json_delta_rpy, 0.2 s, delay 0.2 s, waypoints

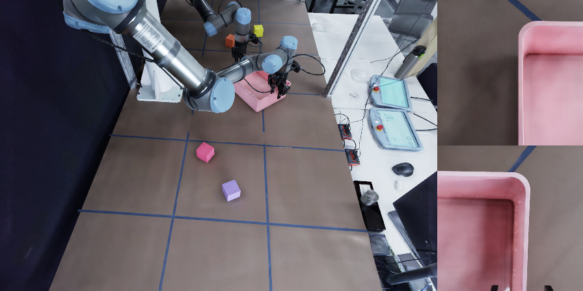R 658 -114 86, 0 0 -100, 64 -77 0, 49. L 456 123 85, 0 0 -100, 64 -77 0, 51. Camera 412 -1133 1017, -4 58 -82, 100 7 0

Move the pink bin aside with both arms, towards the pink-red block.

{"right": {"position": {"x": -0.1, "y": -0.4, "z": 0.0}, "rotation": {"roll": 0.0, "pitch": 0.0, "yaw": -1.0}, "grip": 0.00}, "left": {"position": {"x": 0.2, "y": 0.0, "z": 0.8}, "rotation": {"roll": 0.0, "pitch": 0.0, "yaw": -0.6}, "grip": 0.00}}
